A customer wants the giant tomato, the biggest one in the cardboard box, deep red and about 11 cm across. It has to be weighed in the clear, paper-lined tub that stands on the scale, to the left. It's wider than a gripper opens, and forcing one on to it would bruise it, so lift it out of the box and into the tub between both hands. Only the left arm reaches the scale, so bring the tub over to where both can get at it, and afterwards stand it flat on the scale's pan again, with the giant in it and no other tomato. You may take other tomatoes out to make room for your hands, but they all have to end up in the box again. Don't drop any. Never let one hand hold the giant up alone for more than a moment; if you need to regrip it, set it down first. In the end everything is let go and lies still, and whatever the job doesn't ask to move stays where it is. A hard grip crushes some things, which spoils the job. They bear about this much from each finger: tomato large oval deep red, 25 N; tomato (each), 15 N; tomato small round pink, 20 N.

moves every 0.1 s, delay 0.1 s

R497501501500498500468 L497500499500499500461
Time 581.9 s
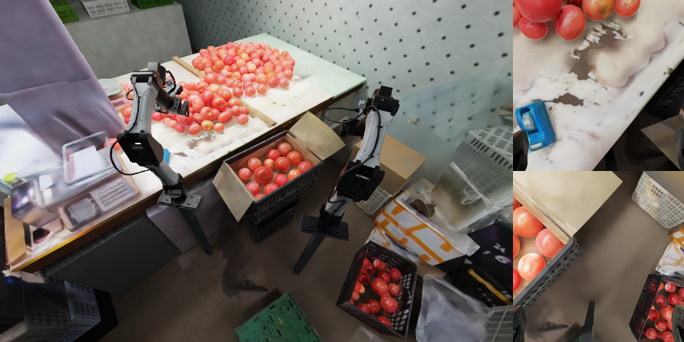C551 R604648416509588546598500480098 L411646453508588546598500481098

R493502502500496501468 L493500497500498500461
R484505506500491502482 L484501493501496500479
R474508509500487503500 L476501488502494500500
R464512512501481505500 L468499484503494500500
R459513514501478506500 L467496482505494500500
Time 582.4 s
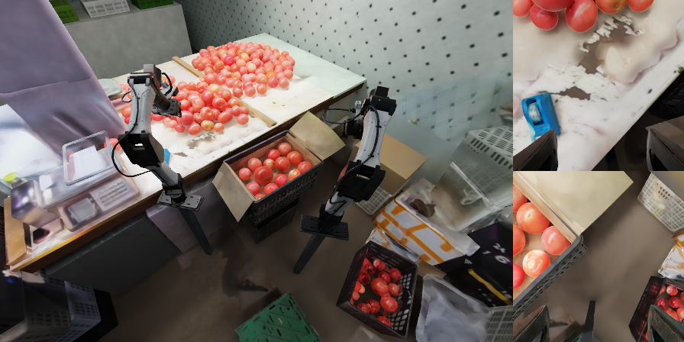C551 R599650418505589546599501487066 L405648451505589546599501488060

R457512515502476507500 L465496482505495500500
R455510516503475507500 L467498481504495500500
R455512516503475507500 L467498482504496500500
R454514517502475507500 L469499482504497500500
R455515517501475507500 L469499482504497500500
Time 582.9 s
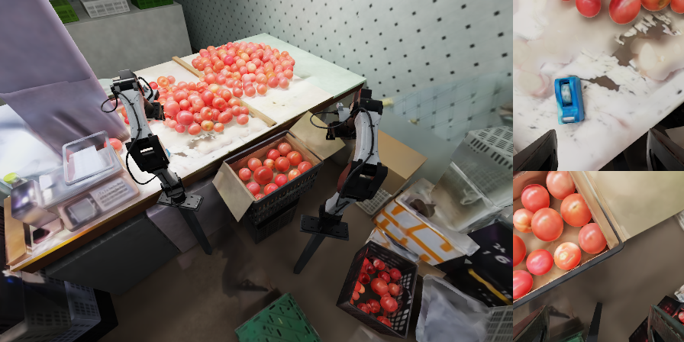C551 R584655423486588545599508515066 L388648443496587549600502504060

R455514517501475507500 L470498483505497500500
R455514516501475508500 L470498483505497500500
R454514515502474508500 L470498484505497500500
R453514514502474508500 L470499485505497500500
R453514514501474508500 L469500487505498499500
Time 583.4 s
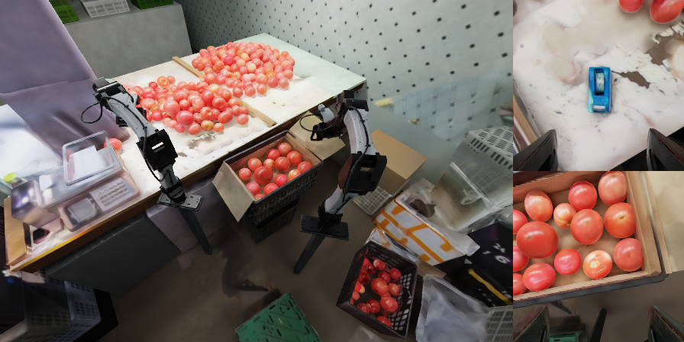C551 R568661429468586539589514543066 L371648435488585551598503518060

R453513514501474508500 L467500488505497499500
R453513514501474509500 L466499488505497499500
R453510514502474509500 L466497489506497501500
R453505514504474509500 L465493489506497502500
R453503514504474509500 L464492489507496503500
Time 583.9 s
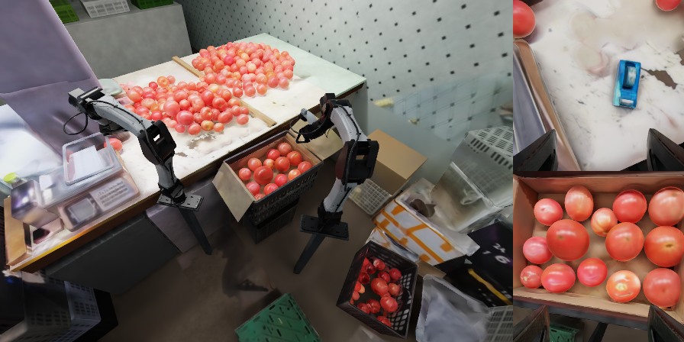C551 R552669434452584524571521567066 L356651427485585550595500530060

R453504513504474510500 L463491489507496503500
R456504511503476509500 L462493489507495503500
R460504508502478509500 L462492489506495503500
R469501505501483507500 L461492489506494503500
R477498501501487507500 L461492489506494503500
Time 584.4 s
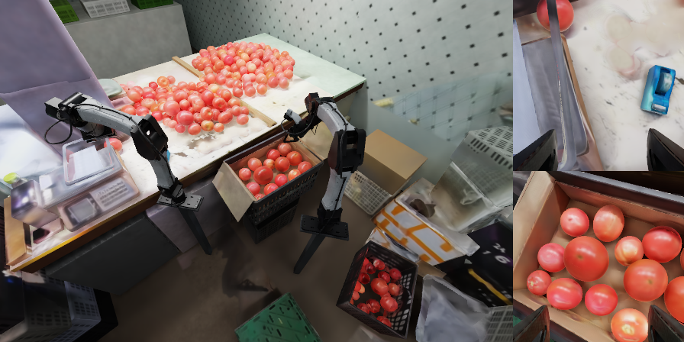C551 R537673440441580512548523585066 L340651420478583551591499541060

R486497497499492505500 L461492488507494503500
R490496494498494504500 L460493488507494503500
R492496494498496504500 L460492488506493503500
R492497494497496504500 L459492488506493503500
R492498493497497503500 L459492488506493503500
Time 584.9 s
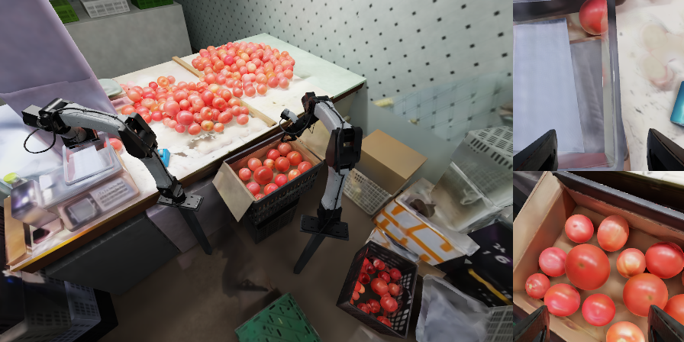C551 R534673442439578510542521588066 L324652413471581550586499551060

R493498494497497503500 L459493486507492502500
R494499495497498503500 L472494492506494502500
R496499496498498502500 L475494493506495502500
R498500498 L478492495505495502500
L475492494505495502500
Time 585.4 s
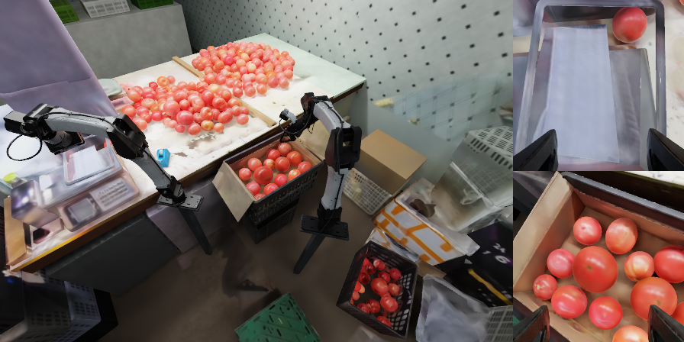C551 R532672440436577506539525589066 L312653407465580549581499559060

L480494495505496501500
L484495496505497501500
L487494497505497501500
L487493497504498501500
L487493498504498501500
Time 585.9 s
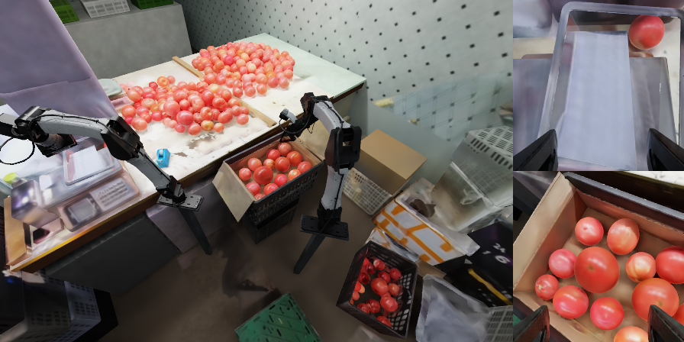C551 R532672440436576506538525589066 L305653404461579548577499564060

L488494498504498501500
L492496498504498500500
L492495498504498500500
L490494498504498501500
L491495499504499501500
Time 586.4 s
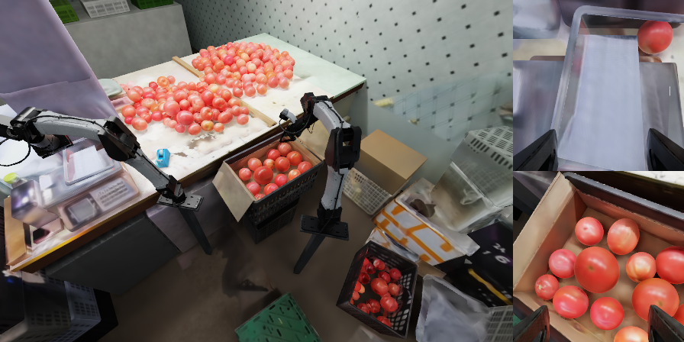C551 R532672440436577506538525589066 L301652403460578548575498566060

L494496500504499501500
L496495501504500501500
L497495501503500501500
L498495501503500501500
L498495501503500501500
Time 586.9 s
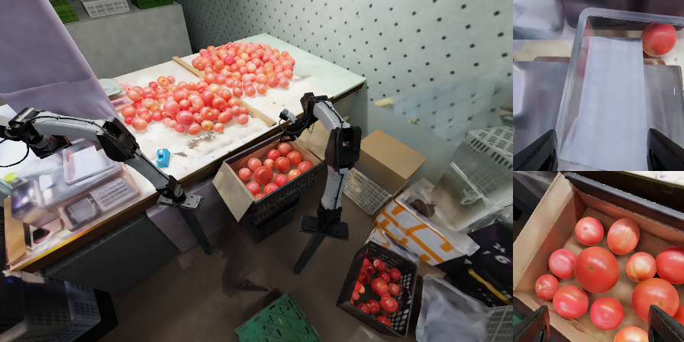C551 R532672440436577506538525589066 L300653403459578548575498567060

L498495501503501501500
L498496501
L499498502
hold
hold
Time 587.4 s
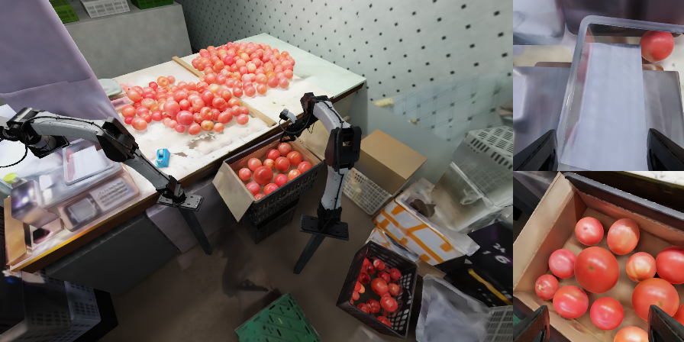C551 R532672440436577506538525589066 L299651403458576550575497566060

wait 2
L499504500
L497507500499501499500
L493515499498503498500
L489523498497505497500
L485530498496507497500
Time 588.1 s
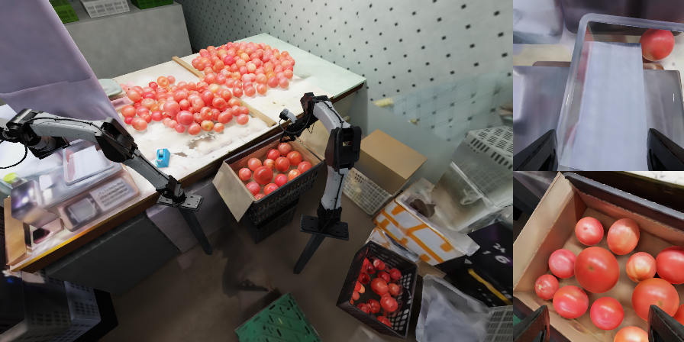C551 R532672440436577506538525589066 L298654403460577550575496566060

L484534497495508497500
L484535496495509498500
L484534496494510498500
L484534495494509499500
L486534495495509499500
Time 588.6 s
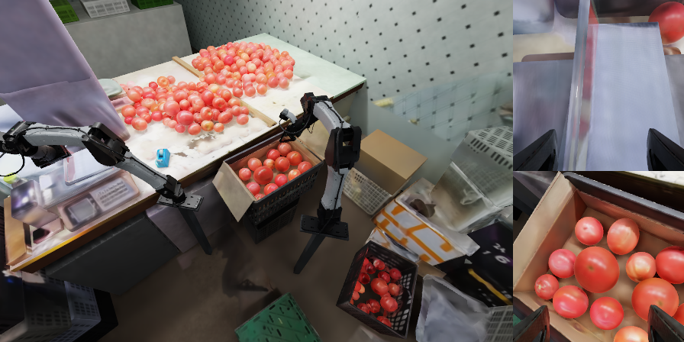C551 R532672440436577506538525589066 L291668403469580551581495558060

L494525495496506499500
L495522495496504500490
L495520495497503501490
L496523496497502501494
L498523496497502499500
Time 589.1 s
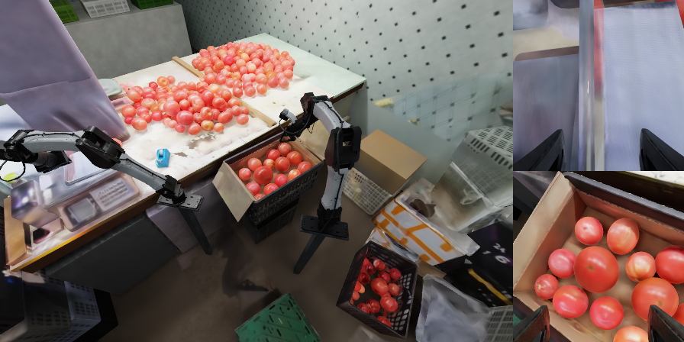C551 R532672440436577506538525589066 L287677402473582551585495553050

L499521496
L499518496
L500518496
L501518496
L501516496
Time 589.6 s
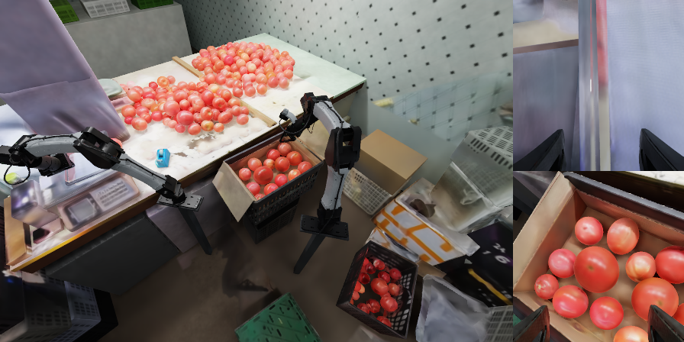C551 R532672440436577506538525589066 L286683402474582551586495552050

L501513496
L501512496
L501511496
L502512496
L503510496
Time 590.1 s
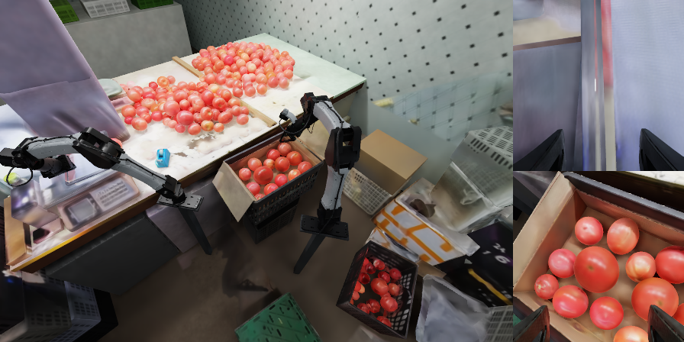C551 R532672440436577506538525589066 L286686402474582551586496551050

L503507496
L504506496
L504506496
L504505496
L502502497
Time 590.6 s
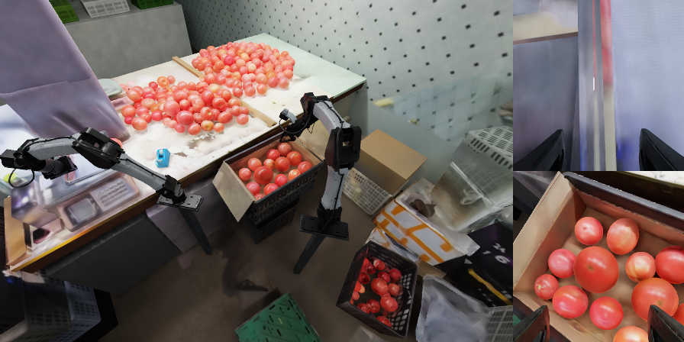C551 R532672440436577506538525589066 L286687402474582550586495551050

L502501498
L501498499
L501498500
L500497500
L500497500
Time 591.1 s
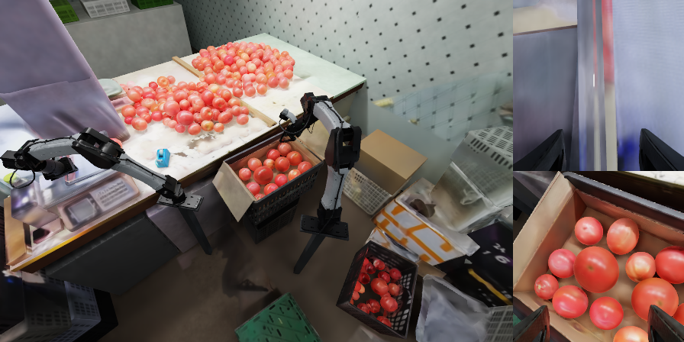C551 R532672440436577506538525589066 L287689401475584549586495552050

L500497500
L500497500
L500497500
L500497500
L500497500
L500497500
L500497501
L500497501
L500497501
L500497501
L500497501
L500497500
L499497500
L499497501500500501460
L499498500500500501460
L500499500500500501470
L500499500500500501490
hold
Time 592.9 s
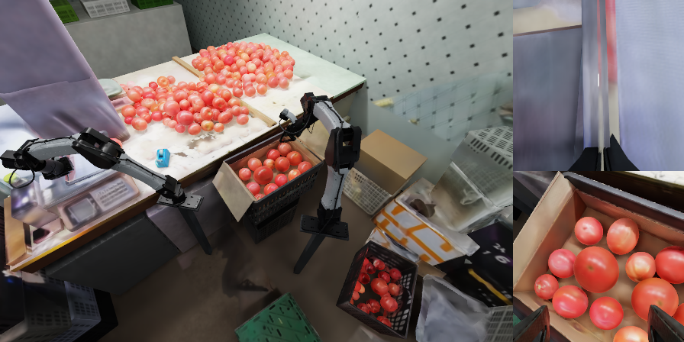C551 R532672440436577506538525589066 L287688401475583549586496552003

hold
hold
L502496501
L503492500
L510483506501501500499
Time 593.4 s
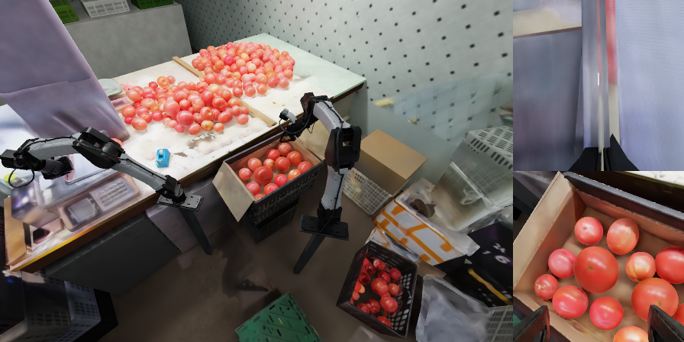C551 R532672440436577506538525589066 L287687401474583549586497552003

L517476511501503500499
L526476521501506500499
L533481529501509500498
L533491532501510499499
L534500536501511498499
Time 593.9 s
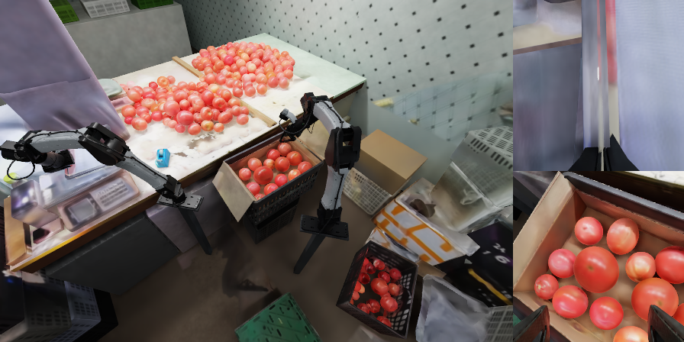C551 R532672440436577506538525589066 L293678405473582550588500548003

L532503536501511498499
L531504536501512498498
L530501538501512500499
L530499538502512501499
L530500537502511501499
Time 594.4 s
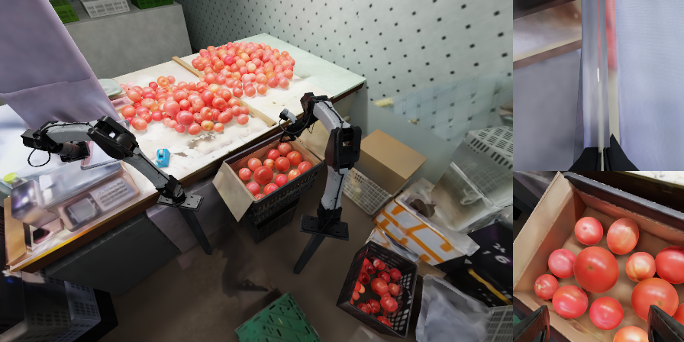C551 R532672440436577506538525589066 L306678418482583552594499535003

L530499537502512501499
L530500537502512501499
L530501537502512501499
L532502536502512500499
L532502535502512500499
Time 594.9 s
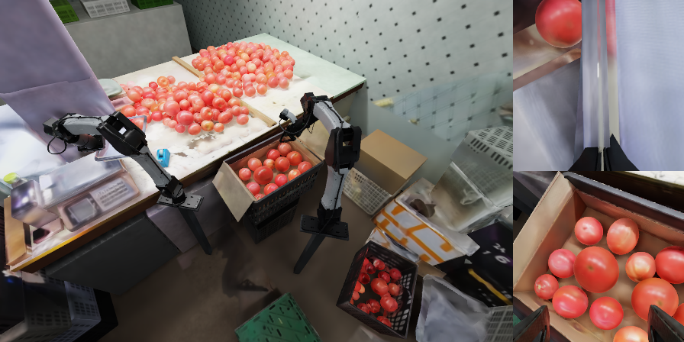C551 R532672440436577506538525589066 L319677431488583555598501520003

L532503534501511499499
L533504533501512499499
L534504533501512499499
L534505531501512499499
L535504531501512498499
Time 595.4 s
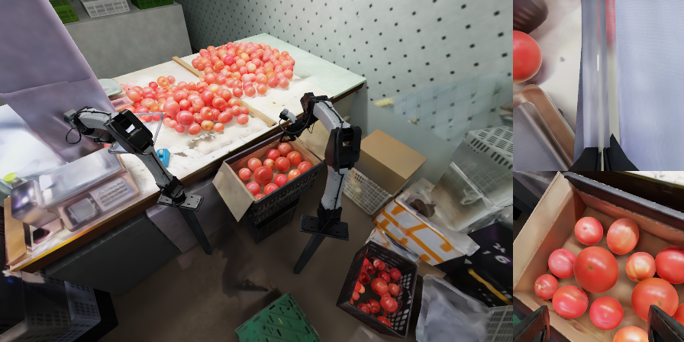C551 R532672440436577506538525589066 L333678444497582557600502503003

L535504531501511498499
L535505531501511498499
L536506530500511498499
L537506530500511498499
L536506528500510498499
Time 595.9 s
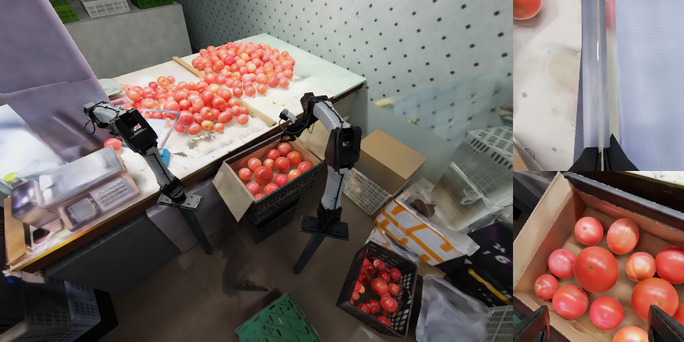C551 R532672440436577506538525589066 L347678455507582557599502486003

L537507526500510498499
L537508524500510498499
L537508524499510499499
L539509523499510499499
L539509523499510499499
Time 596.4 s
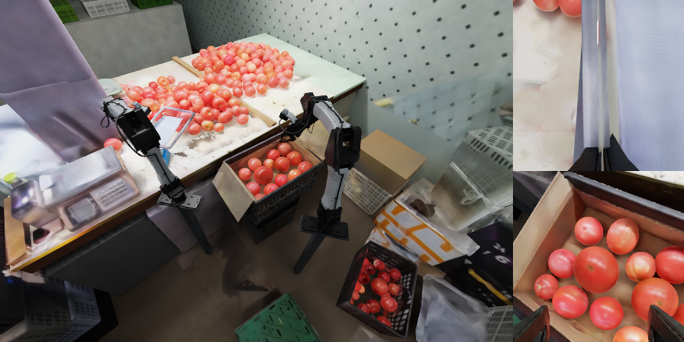C551 R532672440436577506538525589066 L362680465516582555595502469003

L539509522499509498499
L538509522500509499499
L539509522500510499499
L539510522499510499499
L539510521499509499499
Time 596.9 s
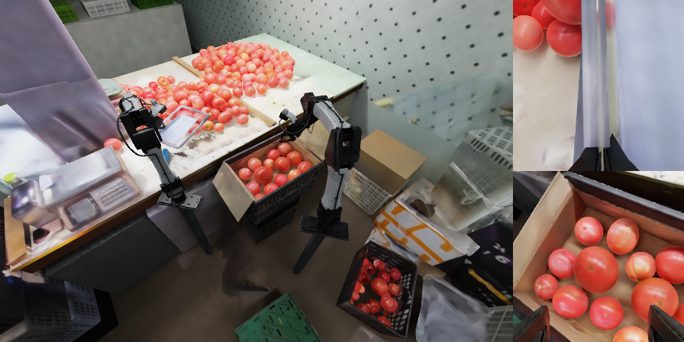C551 R532672440436577506538525589066 L379682473525582552589502454003

L539512521499509499499
L539515520498509498499
L540518518497509498499
L541521516497508498499
L541523515496508498499
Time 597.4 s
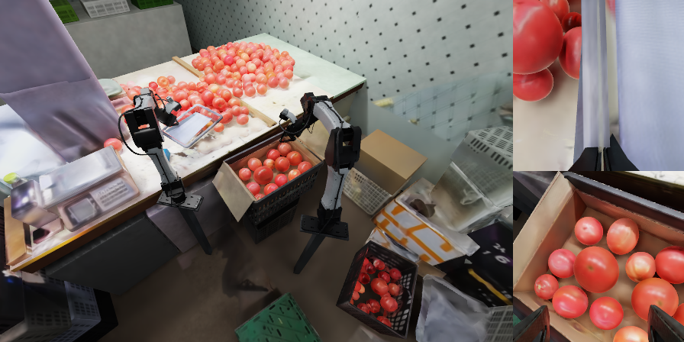C551 R532672440436577506538525589066 L395682480532581549580504441003

L541523514496508498499
L542522515496508499499
L542522515497508499499
L542523514497508499499
L542524514497508499499
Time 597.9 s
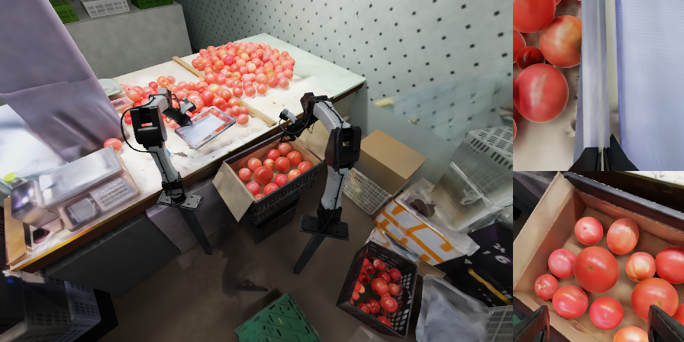C551 R532672440436577506538525589066 L413686484539581543571503430003

L540525514497507499499
L538531514497507499499
L537534514497506499499
L532535513497505500499
L528543511497504500499
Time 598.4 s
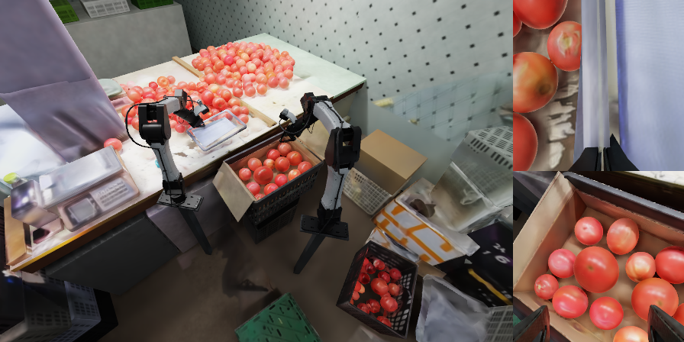C551 R532672440436577506538525589066 L428692487545581537562502421003

L523547509498503500499
L519549508
L514538508
L511532508
L508529508500500499499
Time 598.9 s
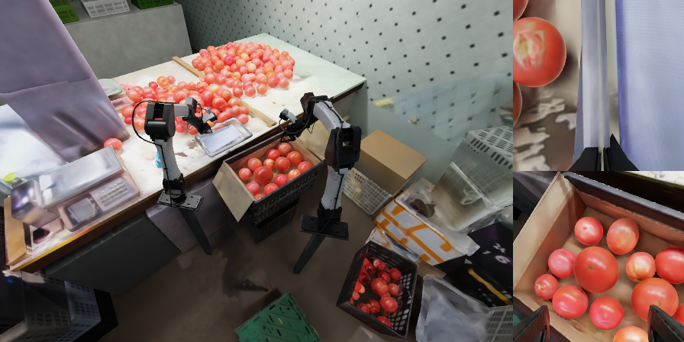C551 R532672440436577506538525589066 L435705488546582534558501419003

L507531505
L507532503
L507529502497500500499
L508525502
L507521501
